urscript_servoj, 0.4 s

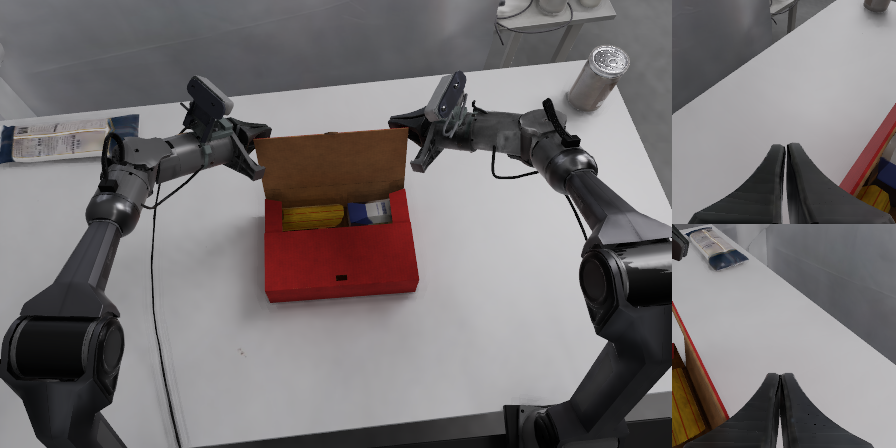R joints 15 111 -78 80 49 -107, 483 -137 206, 52 76 -39, 82 -57 -1, 0. L joints -8 111 -89 -69 44 86, 494 83 209, 51 -71 -48, -81 -59 2, 0. Camera -2 3 875, 43 -3 -90, -12 -99 -3
servoj([0.2562, 1.9456, -1.3535, 1.4031, 0.8617, -1.8644]) # right
rq_move(255) # right
servoj([-0.1371, 1.9300, -1.5448, -1.2002, 0.7603, 1.4925]) # left
rq_move(255) # left

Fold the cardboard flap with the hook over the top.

servoj([0.2710, 1.9329, -1.3439, 1.3903, 0.8662, -1.8605]) # right
servoj([-0.1469, 1.9262, -1.5325, -1.1979, 0.7552, 1.4903]) # left
rq_move(254) # left
